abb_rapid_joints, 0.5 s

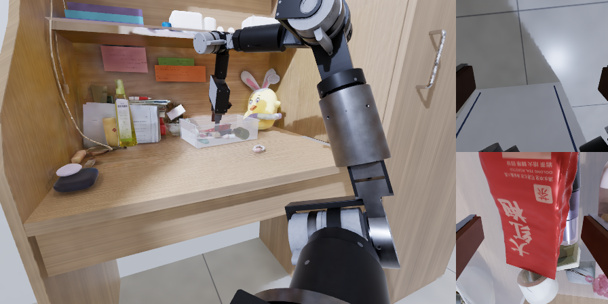R joints 67 76 -95 -62 -20 -75 -53, 549 -755 64, 28 -22 -93, -63 69 -35, 61. L joints -5 101 -61 -111 -132 142 -12, 328 266 -100, 0 6 -100, -71 70 4, 74. Torso joints 68. Base. Head -62 17. Camera 92 -40 215, 46 -83 -31, -87 -49 -1
T_ROB_R: MoveAbsJ [67.5,76.0,-95.5,-62.3,-20.1,-74.8,-53.4], vmax, fine, tool0;
T_ROB_R: g_MoveTo 60.8;
T_ROB_L: MoveAbsJ [-5.3,100.9,-60.7,-111.2,-132.1,142.3,-11.8], vmax, fine, tool0;
T_ROB_L: g_MoveTo 74.0;
Set_torso [68.1];
Set_base [0.0,0.0,0.0];
Set_head [-61.9,17.1];

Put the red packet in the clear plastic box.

T_ROB_R: MoveAbsJ [67.5,76.1,-95.4,-60.6,-20.0,-76.4,-53.7], vmax, fine, tool0;
T_ROB_R: g_MoveTo 59.1;
Set_head [-61.8,17.1];
